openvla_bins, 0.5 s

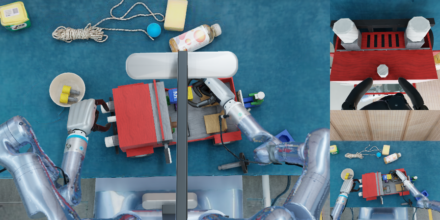R 72 -49 1280, -99 15 -3, -15 -96 24, 39, tips -33 96 116, -52 126 135, -53 87 95, -55 85 65, -70 83 53. L -173 22 1237, 78 4 63, -14 -96 23, 37, tips 23 97 119, 45 124 139, 38 76 82, 48 75 63, 62 70 51. Camera 1346, 0 -25 -97

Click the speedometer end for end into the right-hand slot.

128 128 128 128 128 128 0 128 128 128 128 128 128 128 128 128 128 128 128 128 128 128 134 131 138 126 127 124 90 128 128 128 128 128 128 128 128 128 128 128 128 128 128 128
